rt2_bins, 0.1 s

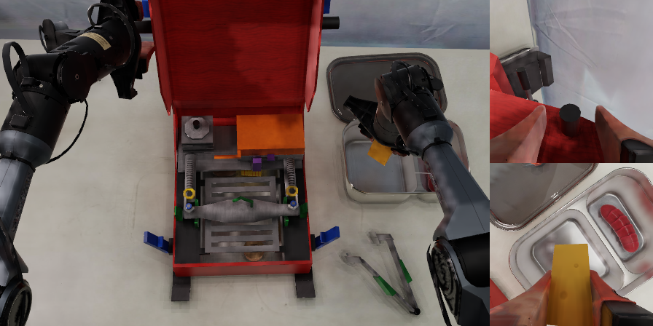R 470 -222 114, 19 -13 -97, -57 -82 0, 33. L 539 162 311, 79 -31 -53, 57 4 82, 49. Camera -5 5 985, 44 1 -90, 3 -100 0

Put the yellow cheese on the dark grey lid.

0 128 128 128 128 128 128 187 128 128 128 127 129 128 106
